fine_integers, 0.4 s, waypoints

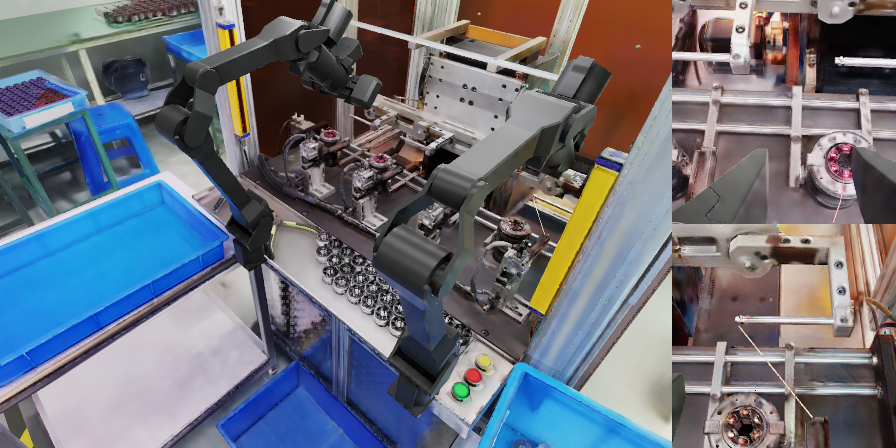R 355 -220 396, 76 2 -65, 2 -100 0, 86. L 326 227 396, 72 4 -69, 6 -100 1, 29. Camera -338 -377 785, 54 54 -65, 71 -71 0
35477,-21970,39554,-28451,-235,-13035,8600,32580,22716,39636,-28714,-855,-12333,2906

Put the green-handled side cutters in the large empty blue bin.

35481,-21970,39576,-28447,-235,-13042,8600,21742,23940,36968,-29375,-4637,-7553,3588
